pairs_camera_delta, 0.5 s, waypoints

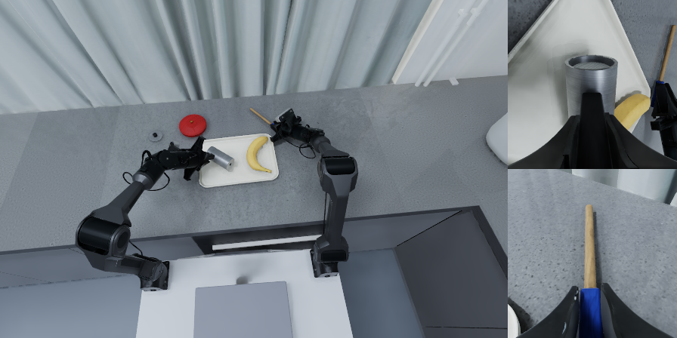R 86 -185 1133, -61 -33 72, 73 -59 35, 15. L -169 -41 976, 47 -10 88, 40 -86 -31, 18. Camera 917, -1 -50 -87

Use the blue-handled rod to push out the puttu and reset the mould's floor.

R: position x=-5 y=+42 z=-88 rotation rx=+1.0 ry=+0.0 rz=+0.3 grip=-15 | L: position x=+0 y=+0 z=+0 rotation rx=-0.6 ry=+0.4 rz=+0.6 grip=-18
